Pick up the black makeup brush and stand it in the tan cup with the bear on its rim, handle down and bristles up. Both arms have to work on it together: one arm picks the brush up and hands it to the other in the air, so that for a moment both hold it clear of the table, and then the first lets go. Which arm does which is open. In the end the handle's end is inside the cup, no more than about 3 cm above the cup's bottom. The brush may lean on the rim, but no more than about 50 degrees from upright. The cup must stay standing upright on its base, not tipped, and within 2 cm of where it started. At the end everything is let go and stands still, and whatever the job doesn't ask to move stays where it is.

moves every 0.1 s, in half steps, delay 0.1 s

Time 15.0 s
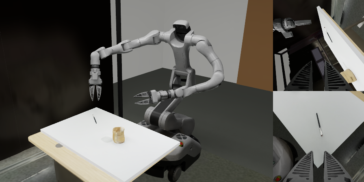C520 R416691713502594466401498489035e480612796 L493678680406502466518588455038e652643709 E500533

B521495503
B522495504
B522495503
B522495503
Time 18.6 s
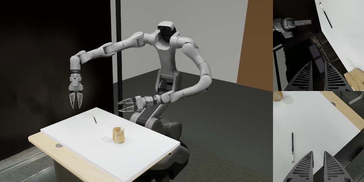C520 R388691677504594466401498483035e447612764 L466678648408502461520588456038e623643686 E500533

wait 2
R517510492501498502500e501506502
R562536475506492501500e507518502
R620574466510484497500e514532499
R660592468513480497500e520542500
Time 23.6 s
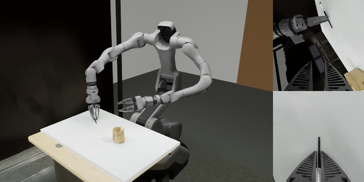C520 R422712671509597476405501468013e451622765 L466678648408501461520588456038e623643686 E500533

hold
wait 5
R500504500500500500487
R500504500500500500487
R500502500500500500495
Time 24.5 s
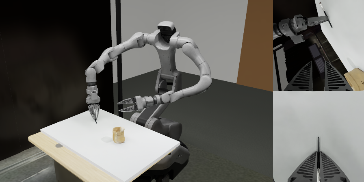C520 R422712671509597476405501468005e451622764 L466678648408501461520588456038e623643686 E500533

R500502500500500500495
R500504500500500500495
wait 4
R510490487
R519478475
R533456457498504494495
R538442445493506488495
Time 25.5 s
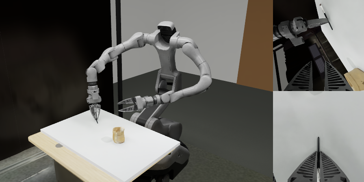C520 R426709667510596476405502469005e452620762 L466678648408501461520588456038e623643686 E500533

R545434437487510480495
R544436439484512477495
R542440443485514474495
R544442443484514472495
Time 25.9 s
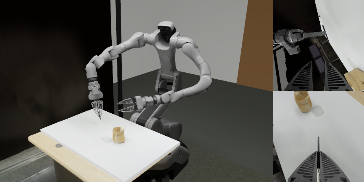C520 R434696655523591465404514475005e454617757 L466678648408501461520588456038e623643686 E500533

R544442443482514473495
R544446446485514474495
R545450447486512473495
R546448445484512472495
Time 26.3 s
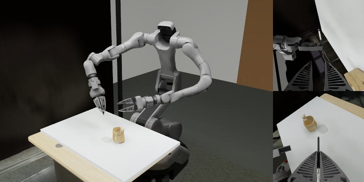C520 R444682642537578449407532482005e456617753 L466678648408501461520588456038e623643686 E500533

R547446443482512473495
R547450446485512474495
R541462458490510477495
R533472467491508482495
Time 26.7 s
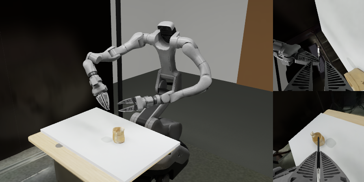C520 R452672632544565438412545484005e459617751 L466678648408501461520588456038e623643686 E500533

R519488483495504491495
R510502497
R504502502
hold
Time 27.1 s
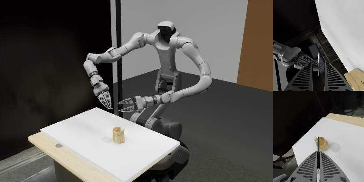C520 R453671630545563437413546484005e460618751 L466678648408501461520588456038e623643686 E500533

hold
hold
L472504484e474506495
L417504458e422516484
L399498454e404514480
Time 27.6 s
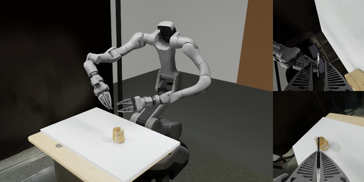C520 R454671630545563437413547485005e460618751 L458679644408502461521587456038e618644685 E500533

L436488473e439506486
L478492491
L498504497
L499506498
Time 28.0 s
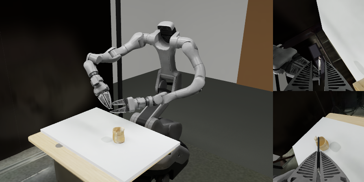C520 R454671630545563437413547485005e460618751 L452677642408501461520587455038e610645683 E500533

L499506498
hold
hold
hold
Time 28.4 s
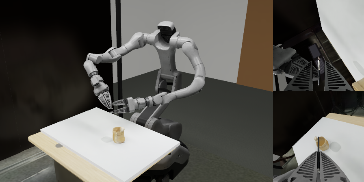C520 R454671630545563437413547485005e460618751 L452678642408501461520587456038e610645683 E500533

hold
L500502500500500500478
L502502499500500500478
L502502499500500500473
L500502500500500500486
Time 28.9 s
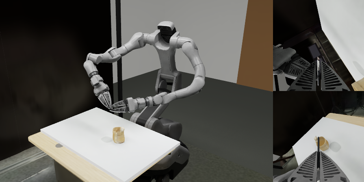C520 R454671630545563437413547485005e460618751 L452678642408501461520588456006e610645683 E500533

L500502500500500500494
L502502499500500500494
L502502499500500500494
L500502500
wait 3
R499500498500500500519
R499500498500500500519
R499500498500500500517
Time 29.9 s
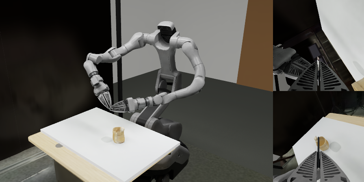C520 R453671631545563437413547485021e460618751 L452678642408501461520587456006e610645683 E500533

hold
hold
hold
hold
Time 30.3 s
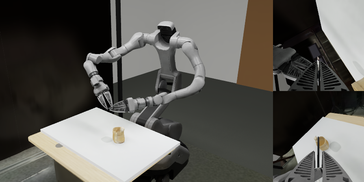C520 R453671630545563437413547485024e459618751 L452678642408501461520587456006e610645683 E500533

R490488510500500500516
R480474520500500500516
R465456537502502499510
R457442546
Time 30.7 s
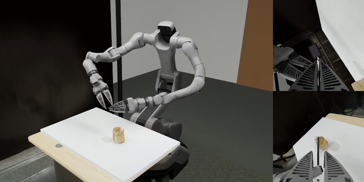C520 R449665635545563437413547485039e456616754 L452678642408501461520587456006e610645683 E500533

R461448541
R467456533
R483474518
R493490508
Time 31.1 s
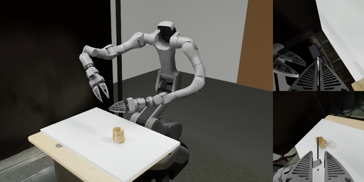C520 R444659640545564437413547486039e452614757 L452678642408501461520587456006e610645683 E500533

hold
hold
hold
hold
hold
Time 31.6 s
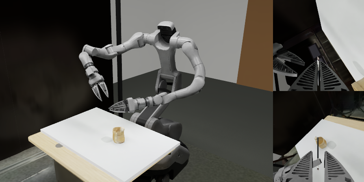C520 R444658640545563437413547485039e452614757 L452678642408501461520587456006e610646683 E500533

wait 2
L497482480504494505495e494504502
L493434429515478516495e479508506
L500382366533458530495e462514509
L517356328553444540495e443518514
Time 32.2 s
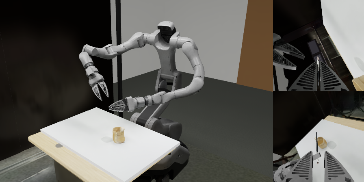C520 R444658641545563437413547485039e452614757 L452668628415498447517594469006e606647685 E500533

L539370321575438548495e427520521
L554418350591444553495e418520525
L548474405606454555495e415518530
L520518474613470555495e417514533
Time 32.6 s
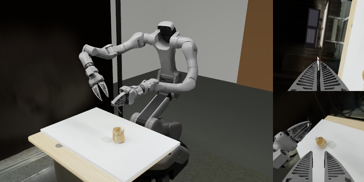C520 R444658641545563437413547486039e452614757 L464653595441518421485593532006e593651689 E500533

L485532537607486554495e423510534
L462526572593498549495e434506533
L455510580573504539495e448502527
L465496560545504526495e465500517
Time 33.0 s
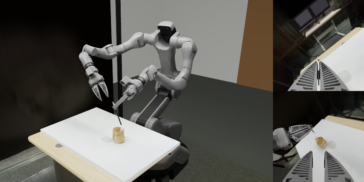C520 R444658641545563437413547486039e452614757 L460661606434546440459545579006e581652695 E500533

L481492527519502511495e482498506
L494494505
L502496496
L504498495
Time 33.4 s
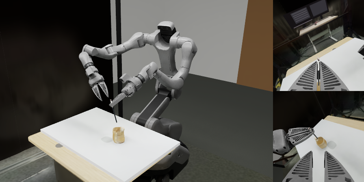C520 R444658641545563437413547486039e452614757 L457660610431547445458536583006e578652696 E500533

L504498495
L502498496
L502498496
hold
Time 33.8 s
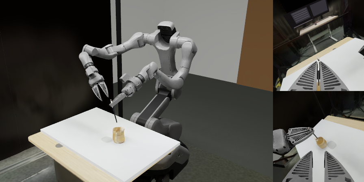C520 R444658641545563437413547486039e452614757 L457660610431547445458536583006e578652696 E500533

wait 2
L501516494e504504505
L505558486499500498495e517514515
L508608484e532526528
L514638489e541530537
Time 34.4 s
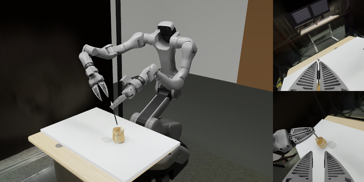C520 R444658641545563437413547486039e452614757 L459671606432546443457537582006e581655699 E500533

L521634494e540528535
L516596501e528518526
L505548506e514510515
L498516507
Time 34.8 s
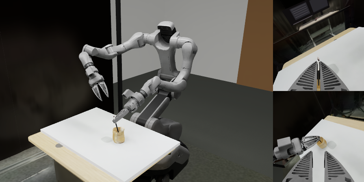C520 R444658641545563437413547486039e452614757 L462686604432547444458537583006e586658703 E500533

L496506508
L496506508
L496506505
L496504505
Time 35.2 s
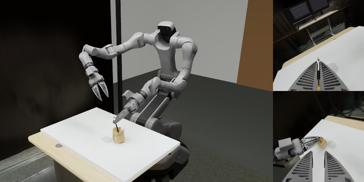C520 R444658641545563437413547486039e452614757 L462686605432547444458537583006e586658703 E500533

L496504505
L498502504
L498502501
hold
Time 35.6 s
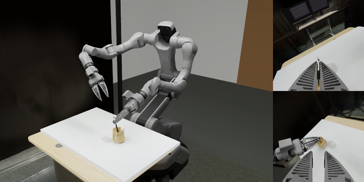C520 R444658641545563437413547486039e452614757 L461686605432547444458537583006e586658703 E500533

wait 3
L500502500501500502525
L500500500501500502525
L502500499500500500520
hold
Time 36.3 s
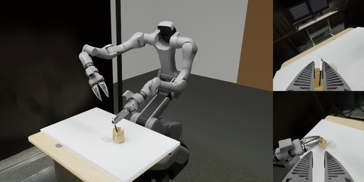C520 R444658641545563437413547486039e452614757 L461686605431547445458536583028e586658704 E500533

hold
hold
hold
L514486512500500500516
L528470524500500500516
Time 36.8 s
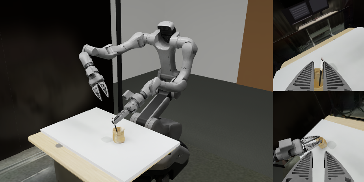C520 R444658641545563437413547486039e452614757 L463684607431547445458536583038e588659705 E500533

L549450538500500500509
L564438547
L559446540
L547460532
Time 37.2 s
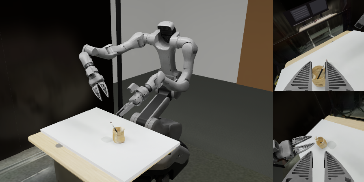C520 R444658641545563437413547486039e452614757 L473673615431547445458536583043e593661707 E500533

L525480516
L511496504
L503502500
hold
